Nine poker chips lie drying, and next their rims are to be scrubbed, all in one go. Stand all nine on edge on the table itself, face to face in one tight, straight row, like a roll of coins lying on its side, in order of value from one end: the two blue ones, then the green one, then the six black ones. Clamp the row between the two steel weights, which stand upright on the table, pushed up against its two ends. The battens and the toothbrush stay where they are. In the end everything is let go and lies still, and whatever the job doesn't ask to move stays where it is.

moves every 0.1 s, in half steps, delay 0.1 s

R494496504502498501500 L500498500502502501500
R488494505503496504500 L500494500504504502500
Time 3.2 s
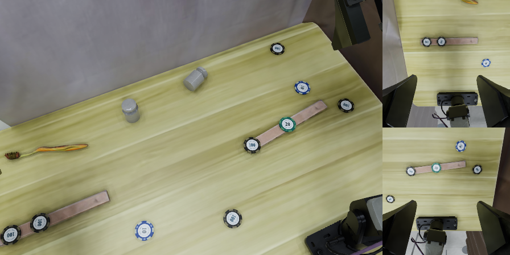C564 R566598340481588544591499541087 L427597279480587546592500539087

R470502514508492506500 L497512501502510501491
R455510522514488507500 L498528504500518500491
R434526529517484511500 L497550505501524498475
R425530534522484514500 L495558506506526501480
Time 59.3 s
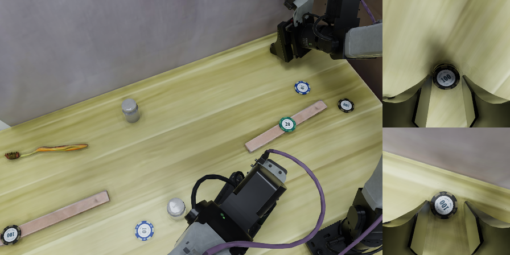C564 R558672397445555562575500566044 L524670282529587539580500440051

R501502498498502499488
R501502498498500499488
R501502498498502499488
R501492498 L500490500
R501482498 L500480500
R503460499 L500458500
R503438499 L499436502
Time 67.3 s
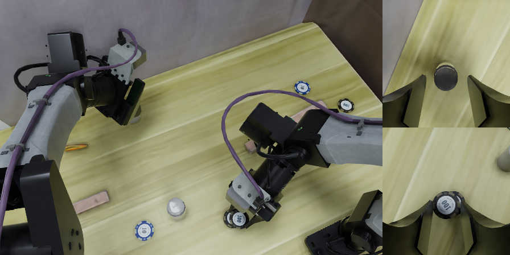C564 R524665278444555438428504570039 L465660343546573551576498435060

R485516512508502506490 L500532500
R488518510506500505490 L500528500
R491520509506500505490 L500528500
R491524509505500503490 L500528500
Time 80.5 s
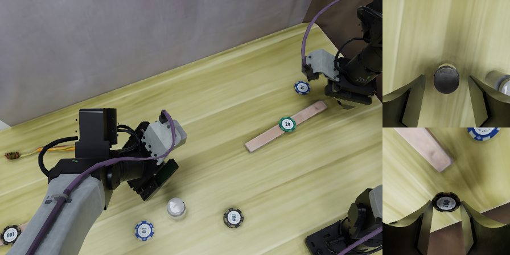C564 R590665347484599505514497599039 L484662305558571540556500417062

R430458413493504501490 L498444495
R431458416495506502490 L498442495
R435464416495508502490 L499442493
R438466415494508499490 L492444489495498502500
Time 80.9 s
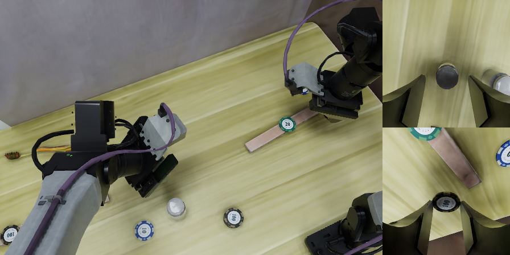C564 R579662337483599504511498599039 L484656306558571540556500417062

R436468414494508499490 L486446484493496505500
R439470416494508499490 L480448481492496507500
R442472415494510499490 L462456474490492511500
R445474414495512497490 L444466469486490515500
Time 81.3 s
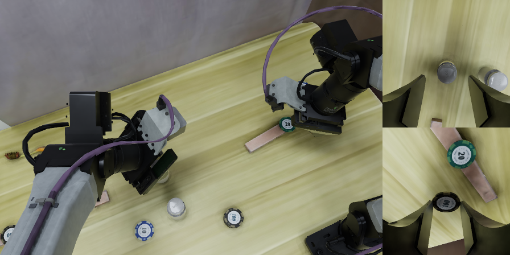C564 R568660327482598504509498600039 L484651305557572539557500418062

R447474415495512497490 L435474465485488517500
R448474416495512497490 L424480459483488521500
R449476418495514497490 L417484451482488522500
R453478420496514496490 L413484451481488524500
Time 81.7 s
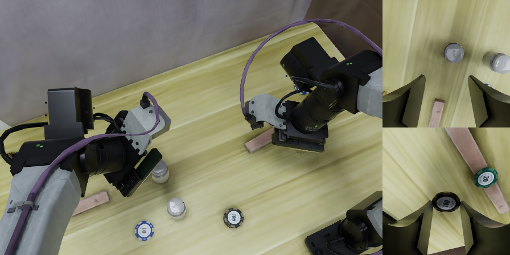C564 R556659317481598502508499600039 L474650303549578538562499422062

R453480420497514496490 L412484449482488522500
R455480421499514497490 L413486447480490521500
R455480426499516497490 L413488445481490520500
R452480431501516498490 L413490445481492520500
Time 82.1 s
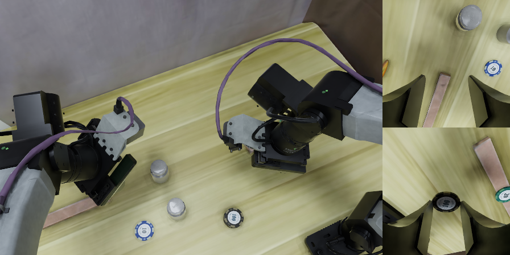C564 R546658305483599500507501600039 L460650298539585536569500427062

R447482433503516499490 L413494445480494517500
R441482439502514501490 L417496447480496517500
R435484443504514502490 L417500447479496514500
R426482447504516504490 L419506443478498512500
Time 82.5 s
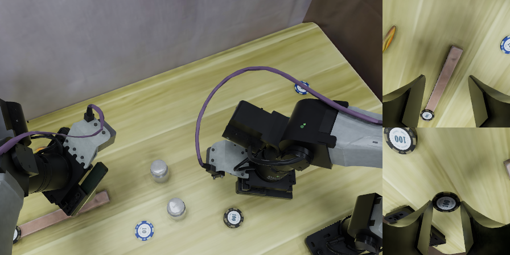C564 R539659293487599499507502600039 L447650292529589534573502432062

R422480450507514508490 L421510444478498509500
R430486458506514510490 L422508442480500508500
R439494465504514509490 L422508445484502505500
R446498470504512509490 L427508445485502504500
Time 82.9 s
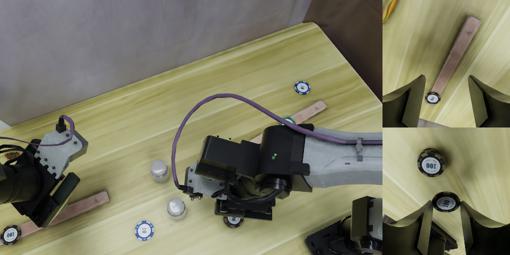C564 R530661285488599500508501600039 L433653287523592531576503435062

R456502480504510509490 L427512445487504500500
R464502491504508511490 L430514447487506498500
R473502500504508511490 L436512450487508498500
R482500500505506507490 L460506460490508497500
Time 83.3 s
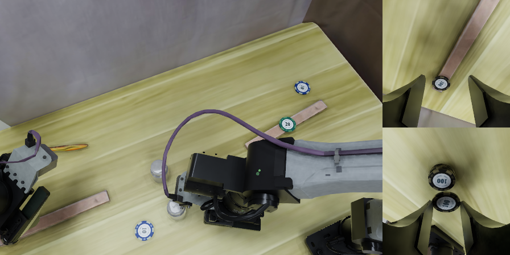C564 R526664282486599500511501599039 L420656281521593529577503436062

R492498498504504504490 L472506466490510497500
R496494498 L479508467489508495500
R497492496 L476510468489506495500
R499490497 L478510469489504495500
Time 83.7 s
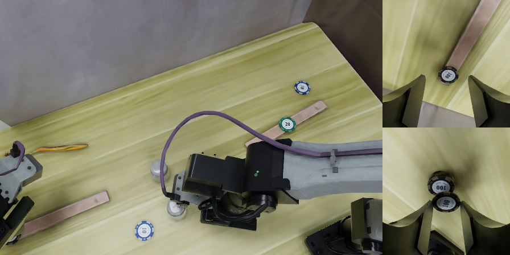C564 R525665282484599501512501599039 L413659278520594529575504434062

R499490497 L485504472491504495500
R499490497 L491506478491502495500
R499490497 L497508483491502495500
R498490499 L498510486491502495500
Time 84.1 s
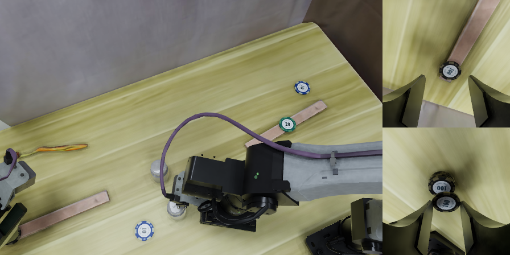C564 R525665282484599502512500599039 L410661276521594528575503434062

R497490501 L498514486491502495500
R497490501 L498516486493502496500
R497490501 L501512485493500496500
R497492501 L502510483493500496500
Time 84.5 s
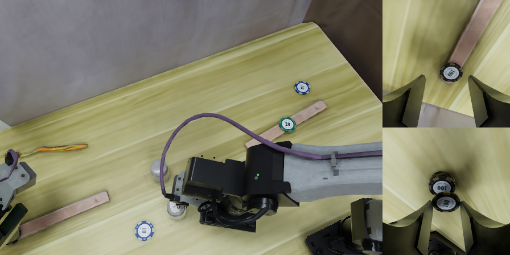C564 R524665282484599503513500599039 L410663276521594528574503433062

R499494502 L505508480491500495500
R500496500 L507508481492500494500
R500496500 L508508479492500494500
L508508479490500493500
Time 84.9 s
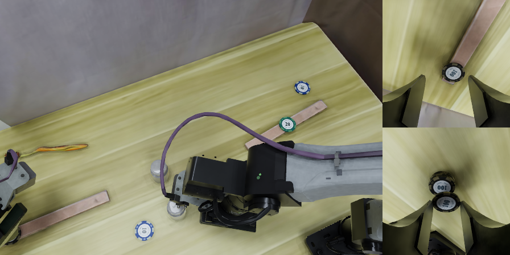C564 R524665282483599503513499599039 L409663276521594528574504433062

L510506480490500493500
L511504483492500494500
L511500488494500495500
L509498491
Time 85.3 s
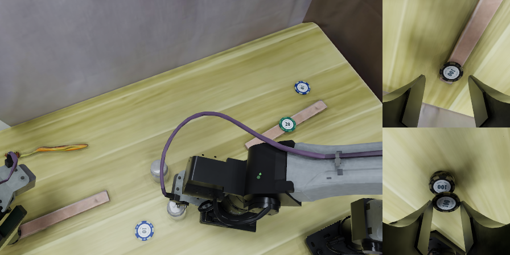C564 R524664282483599503513500599039 L409664275522594526574501433062

L505498494
L504498497
hold
hold
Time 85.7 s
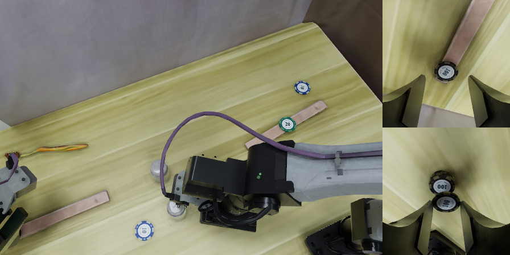C564 R524664282484599503513500599039 L410664274524594524574498433062

L496498503
L496498503
L496498503
L496498503
L496498503
L496498503
L496498503
R493500496 L496502500
R488502494 L493508496
R486508493 L492518494
R488516492 L492524494
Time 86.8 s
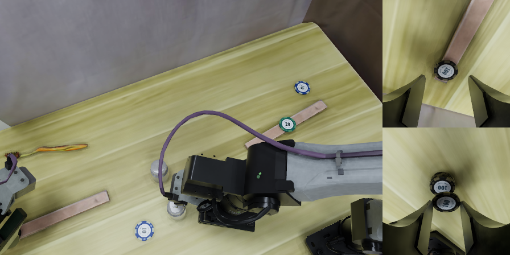C564 R523663282482598503512499599039 L410664273524594524575498434062

R493520492 L496524496
R492526494 L496524498
R493530496 L497526501
R495534497 L499528502
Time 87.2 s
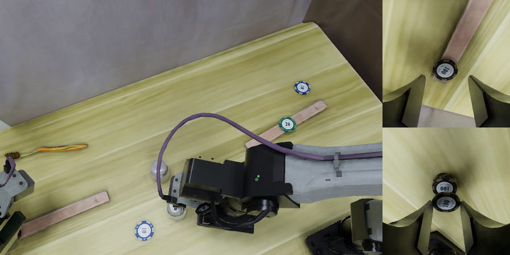C564 R523664281483598502512500599039 L409666272524594524575497434062

R495534497 L499526502
R496536498 L499524502
R500540496 L496524503
R504538497498502495490 L496522503
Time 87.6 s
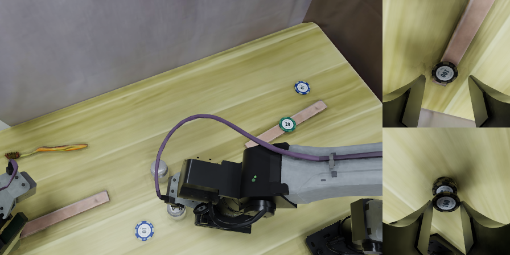C564 R521665281482598503512500599039 L409668272524594524575497434062

R506536496498502495490 L499518502
R507534495498502495490 L499514502
R509532496498502495490 L499514502
R509532496499502493490 L499512502
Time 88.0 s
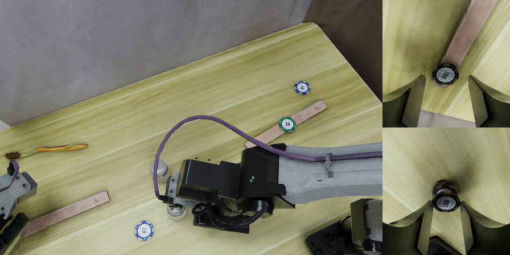C564 R521665281481598503512500599039 L409669272524594524575497434062

R509532496499502493490 L499514502
R509526496498502495490 L499510502
R504514497 L496506503
R498504499
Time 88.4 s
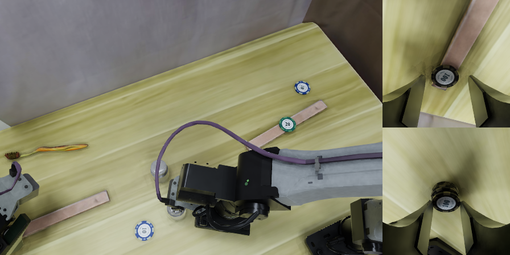C564 R522669281484599502512500599039 L409670272524594524575498433062

hold
hold
hold
hold
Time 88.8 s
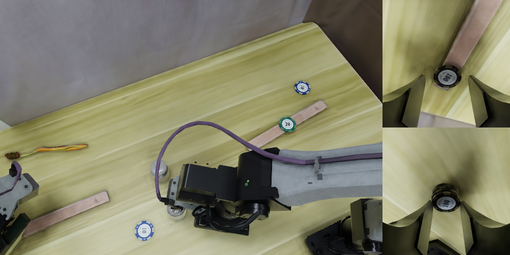C564 R522669281484599502513500599039 L409670272523594525575499433062

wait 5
R503500499501500498522 L503500499500500500464
R501500498501500498522 L503500499500500500464
R501490498500500500517 L503490499500500500479
R500480500 L500478500500500500488
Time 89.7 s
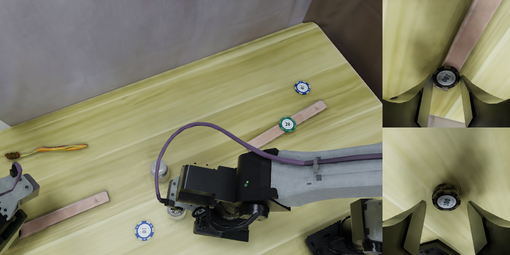C564 R522670281484599502512500599059 L409671272523594524574499433039

R499460502 L500456500500500500488
R499440502 L500434500500500500488
R507426521501502507500 L521414502
R520422539503502513500 L543404504
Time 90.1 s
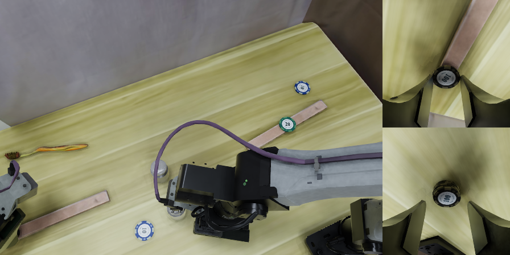C564 R522667281485599502512500599060 L409668272524594524574498433039

R529434544503500513500 L555412501
R538448557501498512494 L572424505
R544464560502494510494 L584440502
R552472566499494511500 L597450499
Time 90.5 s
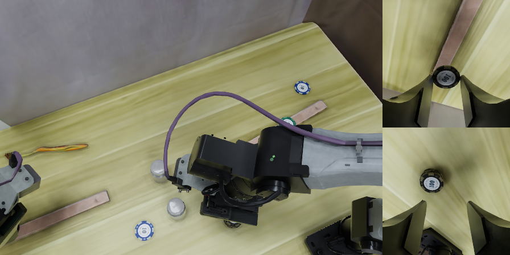C564 R524659288478597505516498599056 L415658274522594525573501432039

R542482541498490508500 L577462494497494496490
R541486539498488508500 L575468493497494496490
R542488541499488511500 L579470495497492496490
R548486556497490514500 L598470498496494498490
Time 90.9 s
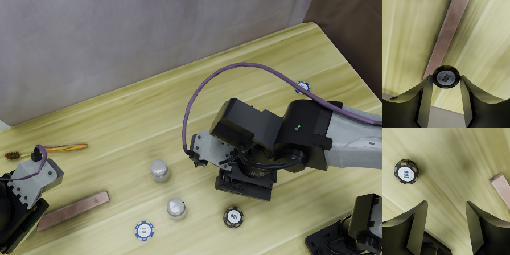C564 R530657298474596506517498599054 L426654274523594525573500431039

R534484539500490513500 L573470497498494499490
R528486537500486513500 L570474495498490499490
R532490539499486515500 L572478494498490499490
R541492557498490517500 L591478497498492499490
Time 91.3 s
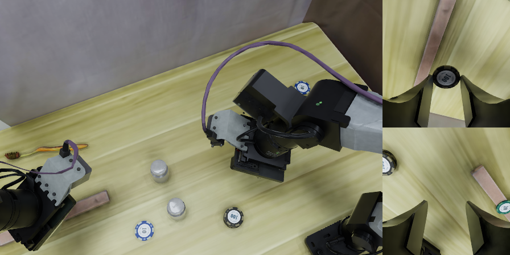C564 R536656307471595507517498599054 L438652275524594524572500431039

R529490539501490516500 L567476500502492501490
R524490537501486516500 L563478500502488501490
R524492541503484517500 L566482502502488501490
R534494557502488519500 L585482505502490501490
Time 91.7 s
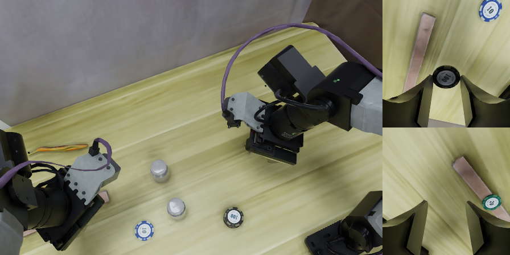C564 R543656315466594506517500598054 L450650275524595522572498430039

R521494542501488516500 L563480509505490503490
R516496544503486517500 L556480513508488502490
R515494555504486520500 L563484514508488502490
R525494571504490522500 L581484516510490503490
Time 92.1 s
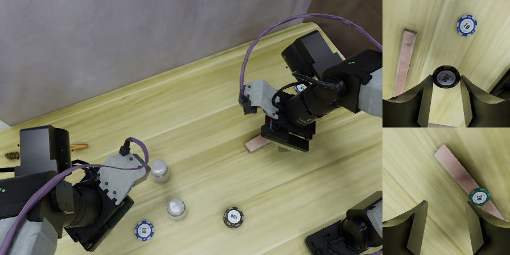C564 R549658322463593505517502599054 L462649274525595519571496430039

R513488558508490520500 L561484517510490503490
R503490551510488521500 L557482520511486501490
R500492549511488519500 L563484521511484501490
R503500560510492521500 L583484522513488502490
